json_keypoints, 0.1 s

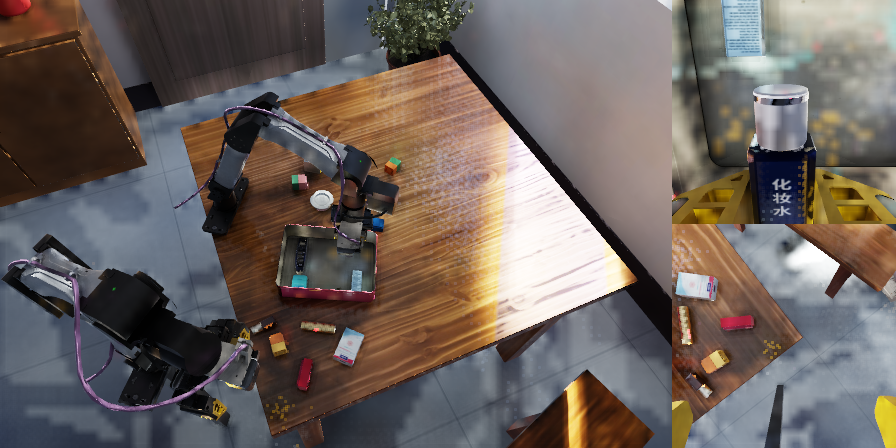R 273 -277 311, 46 0 -89, -1 -100 -1, 93. L 377 164 81, 0 -16 -99, -99 -17 3, 26. Camera 495 -430 1084, -14 53 -84, 97 24 -1
{"right": {"points": [218.7, -277.7, 417.3, 274.2, -220.8, 311.1, 272.7, -333.8, 309.9]}, "left": {"points": [377.7, 183.0, 199.8, 354.7, 160.5, 82.0, 399.8, 168.2, 80.6]}}

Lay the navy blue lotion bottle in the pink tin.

{"right": {"points": [218.5, -277.7, 417.5, 274.1, -220.8, 311.3, 272.6, -333.7, 310.1]}, "left": {"points": [369.1, 175.5, 188.5, 352.7, 153.5, 69.9, 393.1, 160.0, 70.1]}}
